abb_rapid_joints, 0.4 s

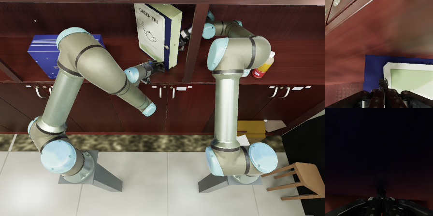R joints 91 -37 62 -101 -44 36, 736 -51 52, -19 72 -67, 69 58 43, 0. L joints 42 -46 116 -221 -81 -5, 606 -7 68, 71 -52 -47, 59 80 0, 0. Camera -181 1 947, 48 -1 -88, 0 -100 1
T_ROB_R: MoveAbsJ [91.4,-36.9,61.6,-101.1,-43.9,36.3], vmax, fine, tool0;
T_ROB_R: g_MoveTo 0.4;
T_ROB_L: MoveAbsJ [41.9,-46.2,115.8,-221.4,-80.6,-5.1], vmax, fine, tool0;
T_ROB_L: g_MoveTo 0.0;

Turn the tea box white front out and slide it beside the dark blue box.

T_ROB_R: MoveAbsJ [93.1,-36.6,61.4,-100.5,-42.9,35.2], vmax, fine, tool0;
T_ROB_R: g_MoveTo 0.2;
T_ROB_L: MoveAbsJ [42.1,-47.4,118.8,-223.4,-80.4,-5.2], vmax, fine, tool0;
